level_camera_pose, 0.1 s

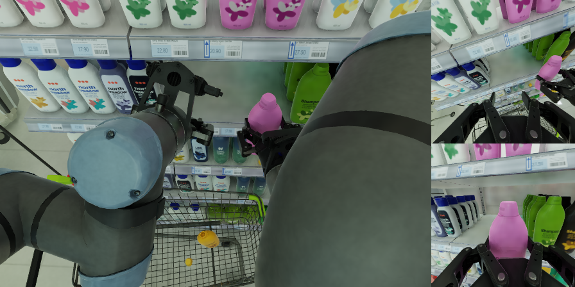R 101 531 386, -13 23 96, 99 2 13, 79. L -76 434 322, 6 72 69, 94 19 -28, 67. Camera 656, -2 86 52, 100 2 0
R525633347487523596599502513079 L481609331506572569594519472067

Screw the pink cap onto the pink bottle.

R532632360504524597600502495039 L476615332502555584598515488074
